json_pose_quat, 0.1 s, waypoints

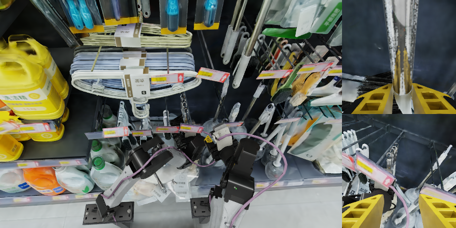R 192 -212 585, 91 21 -36, 31 -92 24, 43. L 377 -143 370, 99 7 -11, 8 -99 11, 21. Camera -161 -26 1245, 57 -3 -82, -6 -100 0
{"right": {"position": [0.192, -0.212, 0.585], "rotation": [0.009, 0.800, 0.198, 0.567], "gripper": 0.043}, "left": {"position": [0.377, -0.143, 0.370], "rotation": [0.015, 0.741, 0.069, 0.668], "gripper": 0.021}}

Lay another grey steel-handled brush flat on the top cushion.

{"right": {"position": [0.192, -0.213, 0.585], "rotation": [0.013, 0.797, 0.197, 0.570], "gripper": 0.044}, "left": {"position": [0.337, -0.159, 0.380], "rotation": [0.108, 0.746, 0.053, 0.655], "gripper": 0.000}}
